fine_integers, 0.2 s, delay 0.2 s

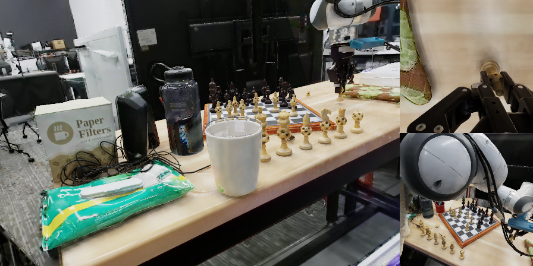R 502 -349 54, -3 0 -100, 1 100 0, 20. Camera -72 584 266, 83 -46 -33, -51 -85 -9
50197,-34919,5409,-99,-31108,-59,2032

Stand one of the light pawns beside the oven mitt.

50814,-35912,4423,-33,-31370,-20,10
